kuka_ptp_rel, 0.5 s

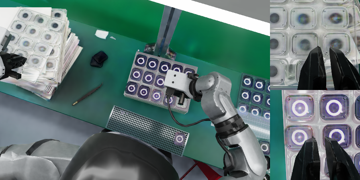R joints -61 -36 52 5 4 39 68, 285 -34 73, -6 42 -91, 99 14 0, 10. L joints 58 72 89 -17 -73 80 -24, 154 380 203, 54 5 -84, 10 -100 0, 10. Camera 102 20 720, 20 9 -98, 43 -90 0

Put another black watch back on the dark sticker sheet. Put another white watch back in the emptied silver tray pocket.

R: PTP_REL {A1 0.64, A2 1.44, A3 0.66, A4 0.88, A5 -0.51, A6 -0.20, A7 -1.21}
R: GRIP(9.2)
L: PTP_REL {A1 4.82, A2 1.26, A3 -1.19, A4 1.53, A5 -6.54, A6 -5.13, A7 5.94}
L: GRIP(8.5)
